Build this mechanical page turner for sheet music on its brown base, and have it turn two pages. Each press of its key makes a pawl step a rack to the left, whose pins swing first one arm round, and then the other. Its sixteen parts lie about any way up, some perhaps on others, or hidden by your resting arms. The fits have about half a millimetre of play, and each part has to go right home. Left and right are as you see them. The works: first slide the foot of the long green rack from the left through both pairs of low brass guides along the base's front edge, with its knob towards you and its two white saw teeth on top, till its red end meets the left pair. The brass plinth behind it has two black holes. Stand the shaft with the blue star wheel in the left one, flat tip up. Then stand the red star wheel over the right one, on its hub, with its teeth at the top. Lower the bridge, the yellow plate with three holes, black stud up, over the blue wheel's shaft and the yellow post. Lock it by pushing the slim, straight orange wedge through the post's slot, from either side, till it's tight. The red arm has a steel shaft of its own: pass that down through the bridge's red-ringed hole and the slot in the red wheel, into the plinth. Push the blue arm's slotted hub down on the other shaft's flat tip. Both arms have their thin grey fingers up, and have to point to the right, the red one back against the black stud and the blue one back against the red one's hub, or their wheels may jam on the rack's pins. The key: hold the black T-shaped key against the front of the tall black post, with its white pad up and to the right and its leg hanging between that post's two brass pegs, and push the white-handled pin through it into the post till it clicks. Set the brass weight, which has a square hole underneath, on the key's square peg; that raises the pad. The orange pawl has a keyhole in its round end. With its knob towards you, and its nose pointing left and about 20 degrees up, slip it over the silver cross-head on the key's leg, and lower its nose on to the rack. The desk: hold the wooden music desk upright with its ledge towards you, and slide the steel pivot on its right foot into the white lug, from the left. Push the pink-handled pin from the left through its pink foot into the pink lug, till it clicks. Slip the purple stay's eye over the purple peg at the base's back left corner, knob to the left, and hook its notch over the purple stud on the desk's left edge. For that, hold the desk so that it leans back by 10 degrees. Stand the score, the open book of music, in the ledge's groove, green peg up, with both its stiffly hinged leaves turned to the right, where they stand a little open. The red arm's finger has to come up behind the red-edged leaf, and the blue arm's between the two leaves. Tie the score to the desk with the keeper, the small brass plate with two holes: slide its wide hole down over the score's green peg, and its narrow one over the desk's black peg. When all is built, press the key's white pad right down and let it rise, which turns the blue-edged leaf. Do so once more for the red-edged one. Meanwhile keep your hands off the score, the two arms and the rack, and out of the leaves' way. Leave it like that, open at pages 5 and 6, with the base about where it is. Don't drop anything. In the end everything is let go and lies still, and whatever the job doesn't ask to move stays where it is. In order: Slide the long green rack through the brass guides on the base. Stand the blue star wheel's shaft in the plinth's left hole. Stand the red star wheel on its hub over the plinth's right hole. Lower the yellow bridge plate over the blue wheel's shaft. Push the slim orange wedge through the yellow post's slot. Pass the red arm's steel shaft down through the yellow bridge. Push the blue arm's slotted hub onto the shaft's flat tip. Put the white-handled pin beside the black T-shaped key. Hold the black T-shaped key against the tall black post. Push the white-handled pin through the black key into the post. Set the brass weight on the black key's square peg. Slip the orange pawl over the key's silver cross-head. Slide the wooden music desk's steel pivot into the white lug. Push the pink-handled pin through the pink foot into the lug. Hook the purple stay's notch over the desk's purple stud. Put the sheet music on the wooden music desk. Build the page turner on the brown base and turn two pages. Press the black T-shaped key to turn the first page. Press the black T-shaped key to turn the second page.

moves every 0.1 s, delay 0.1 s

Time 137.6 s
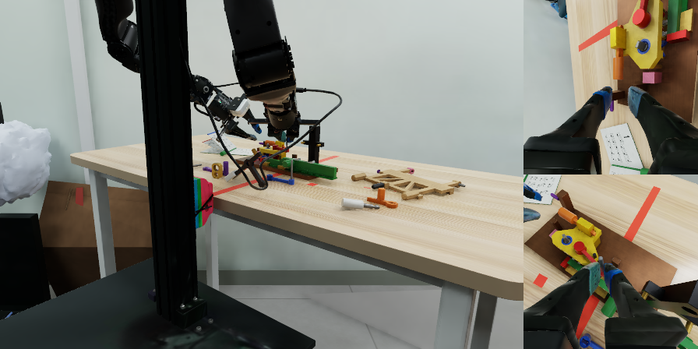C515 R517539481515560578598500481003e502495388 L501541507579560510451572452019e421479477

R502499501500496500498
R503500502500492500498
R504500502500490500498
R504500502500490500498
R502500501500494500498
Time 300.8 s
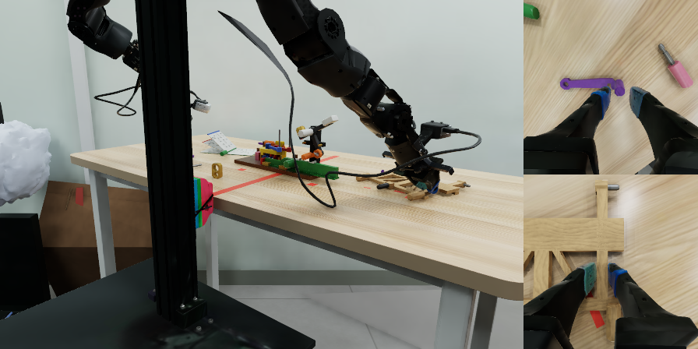C515 R590558433559576528543500410012e521485398 L449549504527596502498502400022e401468476

R501500499500500500489
hold
hold
hold
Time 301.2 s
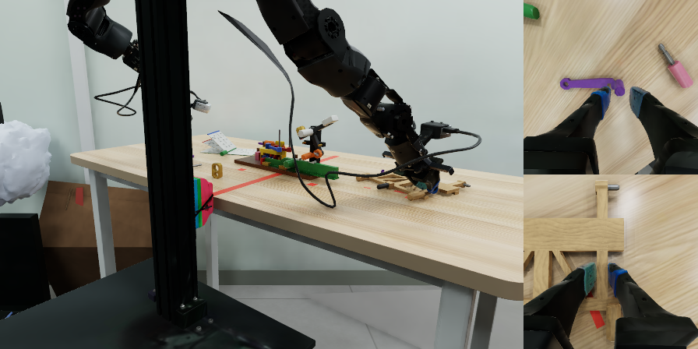C515 R590558433559576528543500410012e520486397 L449549504527596502498502400022e401468476

hold
R498492498
R496484497
R496478495
R497476494
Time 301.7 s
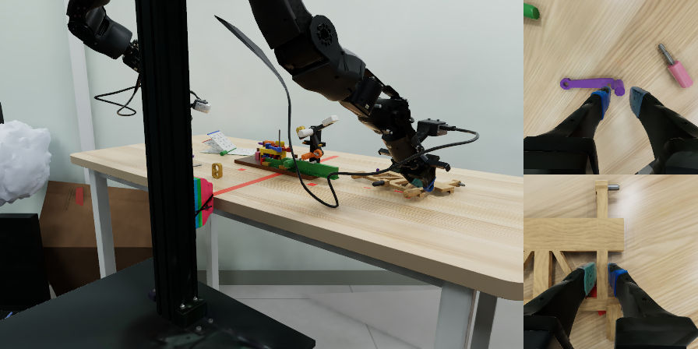C515 R586555432556578528544500410012e516489392 L449549504527596502498502400022e401468476

R496476495502501498490
R495477494
R495478493
R495478493
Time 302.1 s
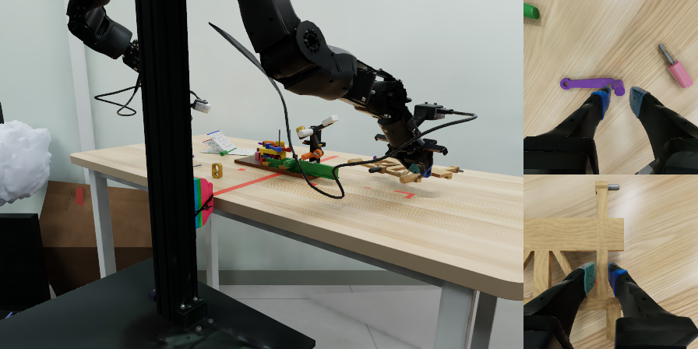C515 R583547430556578528544501410012e512492385 L449549504527596502498502400022e401468476

R499485495
R503492497
R503496498
R503496499
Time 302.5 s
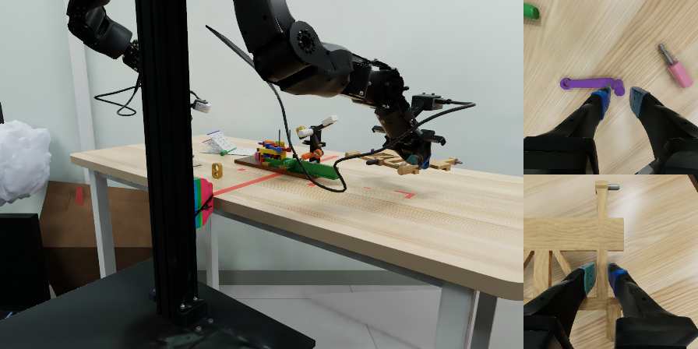C515 R582544430557577529545501410012e510492382 L449549504527596502498502400022e401468476

R504497498
R503498498
R503498499
R502499499
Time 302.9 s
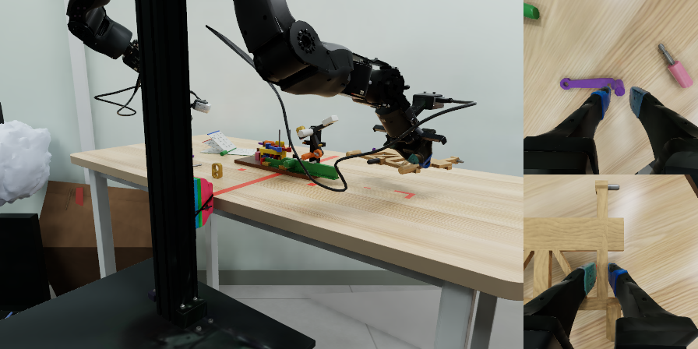C515 R583544429557577529544501410012e510492382 L449549504527596502498502400022e401468476

R501499499
hold
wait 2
R501485499500497499490
R502470498501495499490
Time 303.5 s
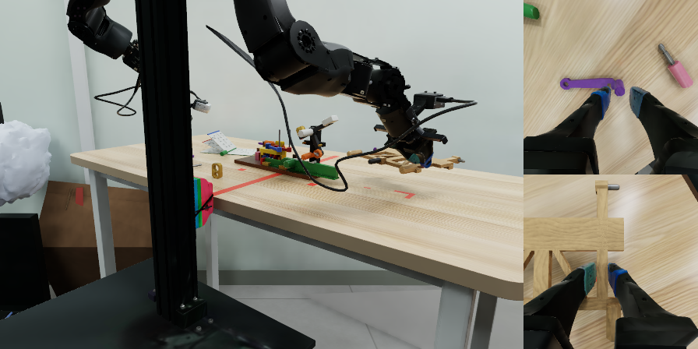C515 R583543429557577529544501410012e510492381 L449549504527596502498502400022e401468476

R504461498501494498490
R502474500501495498490
R494476502502492498490
R484474501502489499490
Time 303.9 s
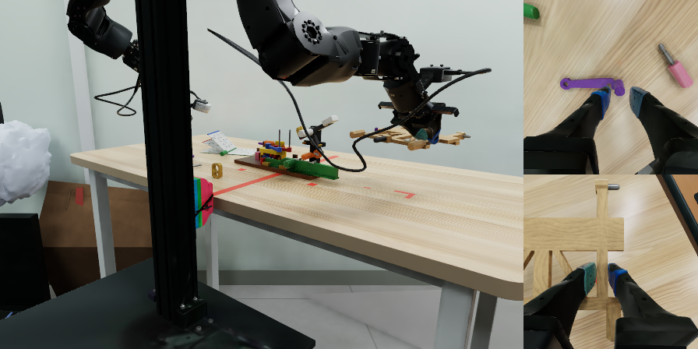C515 R584531428557575534550501413012e511491376 L449549504527596502498502400022e401468476

R485468500502488497490
R479472502502486496490
R472477504502484497490
R474485503501487498490 Le501495504
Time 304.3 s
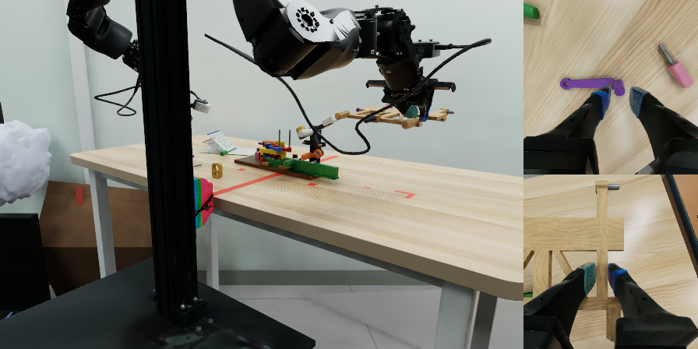C515 R576520429552572546565502424012e509489368 L449549504527596502498502400022e401467477

R474487503502487497490 Le502495504
R468489505503485498490
R471492504502488498490
R471493504502488498490
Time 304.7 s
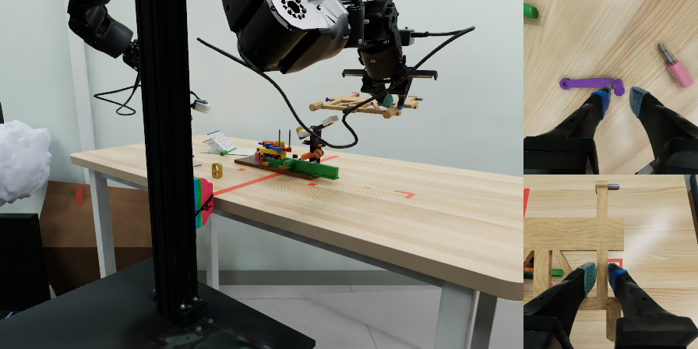C515 R565515430544569557578503437012e504487361 L449549504527596502498502400022e401467477

R466494505502485498490
R469496505502487498490
R469496505502488498490
R465496505502486498490
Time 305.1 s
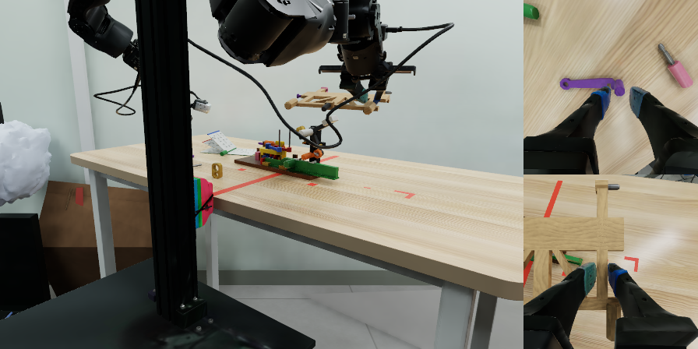C515 R553512432535566567588502452012e500485356 L449549504527596502498502400022e401466477

R473498504501489498490
R479499503501492499490
R478498504502491499490
R487488511500493501490 L501495497503504497500
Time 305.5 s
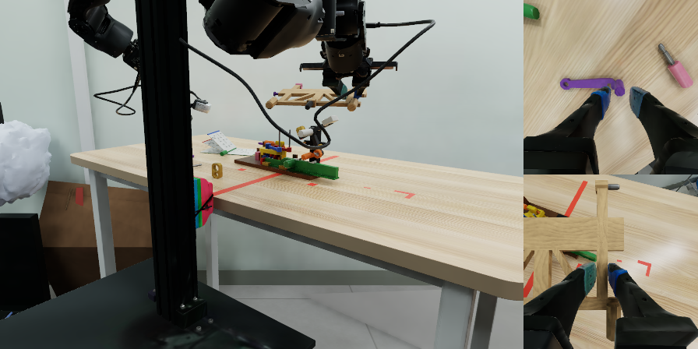C515 R543510433527563573594499466012e498483353 L449549504527596502498502400022e400466477

R499477518498497502490 L501491495506507493500
R506468524499498500490 L500490492506509493500
R499470532495496503490 L499483484506511492500
R491472540491494507490 L502474479508513489500
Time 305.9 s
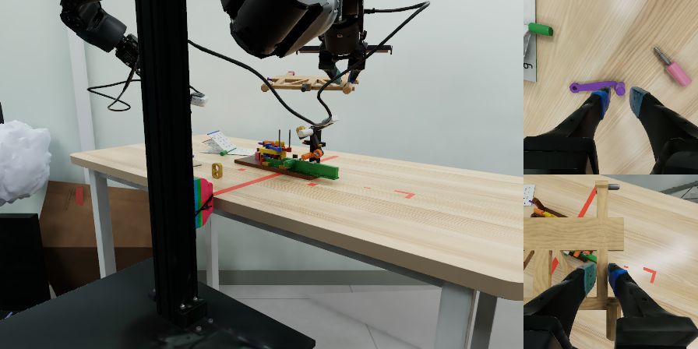C515 R542503440521568571595502470012e506484358 L451544503537593507490512401022e396462476

R484483539492493508490 L502472475507513490500
R481497532491494508490 L503472473506512491500
R481506522491495507490e522493526 L503478478505509493500
R480509520493495506490e518492519 L502480479504509494500
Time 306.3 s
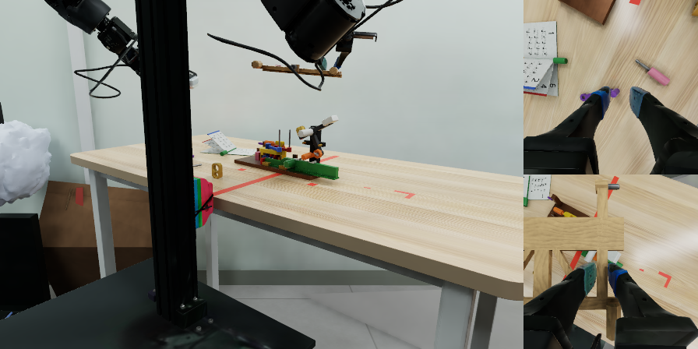C515 R535498453507578562597510477012e521484373 L452533496551585511477526406022e389451474

R477518515491495506490 L503479477505510493500
R475521514491495507490 L503479478505509493500
R474522514492495507490 L503482477505509493500
R475524512492495507490e506497516 L504483478505509492500
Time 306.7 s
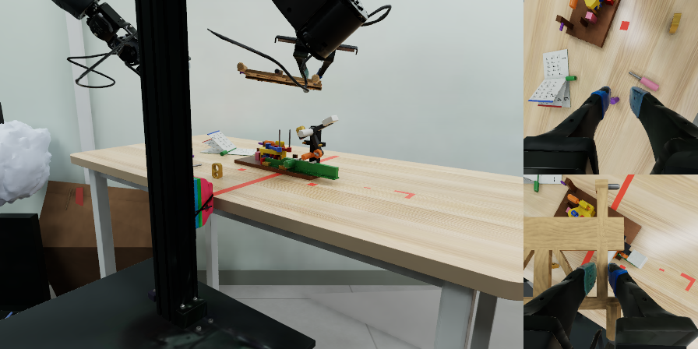C515 R526505459495585552597516482012e525483382 L454523488563577511469538413022e387443471

R473525511492495507490e507495515 L503484478505509493500
R476525509491496506490 L504487480505509493500
R475526509492496506490 L504490480505509493500
R473526509493495506490 L504493481505509493500
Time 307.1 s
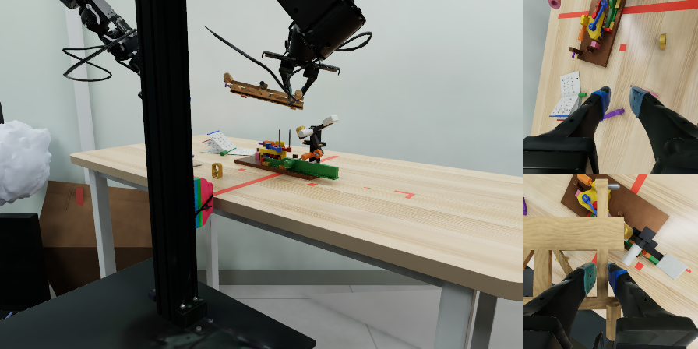C515 R517514462485589542596523485012e525483388 L456517482571569510464548420022e386438470

R474527508492496506490e499499517 L504496483505509493500
R474526508492496506490e500498519 L504498484505509493500
R476525507493495505490 L504500485505508493500
R484515505496497503490 L503502490502505496500
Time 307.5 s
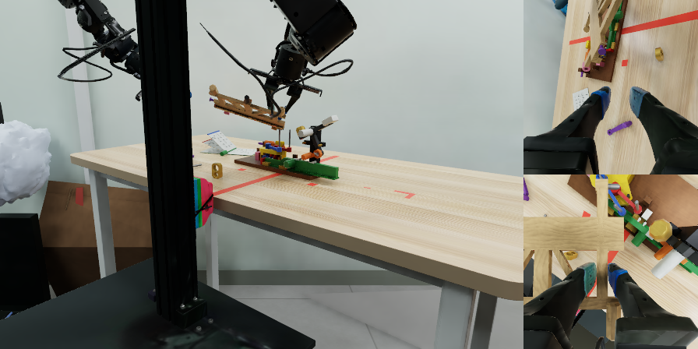C515 R506526465475592531595530487012e524484395 L459514476581559505460561432022e386438470

R487512504496497503490 L502504492502506496500
R486513505496497503490e499498512 L503504492504507494500
R484513504496497504490e499497512 L503506491504507494500
R489511503497498502490 L502505492503505496500
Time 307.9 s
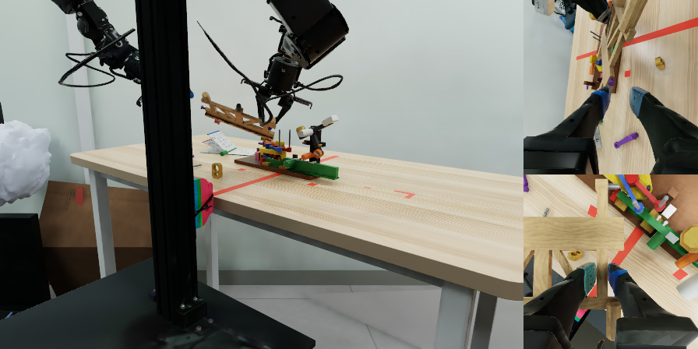C515 R501531466470592525594533488012e522484399 L460515473585552501459568439022e386441471

R491508504498498501490 L501505494503505496500
R490506503499498502490 L502505494504506495500
R491506503499498502490 L502506494504506496500
R492506502498498502490e501497507 L501506494503506496500
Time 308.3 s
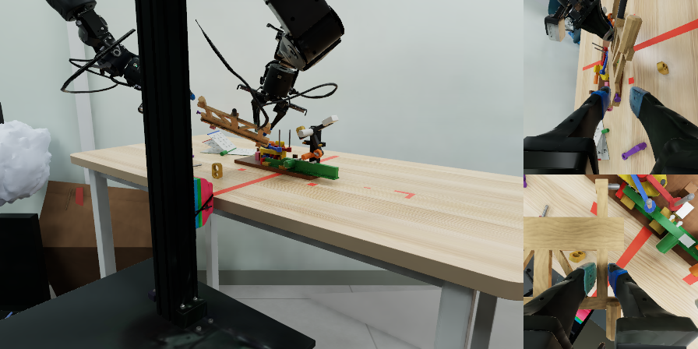C515 R499534467469592523593535488012e521484401 L462516471589546497460574446022e387445472

R492504502e502496507 L501505495502504497500
R497501502 L501506496504507494500
R497500502 L503505494507511491500
R496500501 L501507497505507494500e499515495
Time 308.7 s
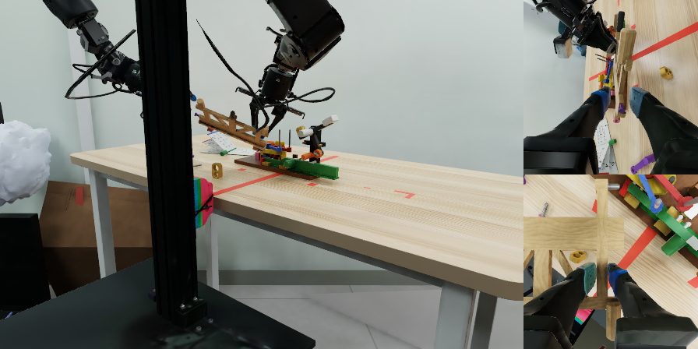C515 R498535468467592521593536488012e522483403 L463517470592538490462581456022e387448472

R496499501 L500504498502502498500e497508495
R496499501 L499503499
R498500501 L499502498
L500502498
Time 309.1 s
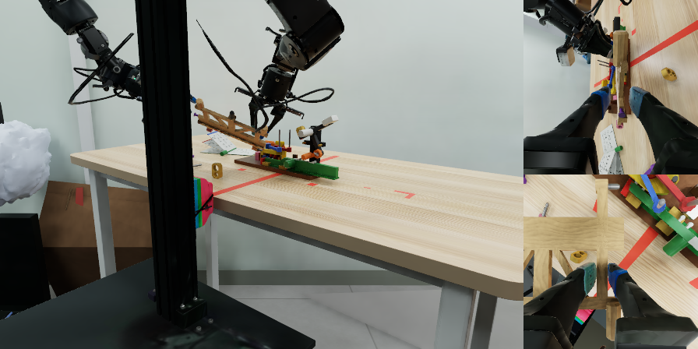C515 R497535468467592521593536489012e522484403 L463517469593536489463583458022e387451471

L500502498
L499502499
L500501500
hold
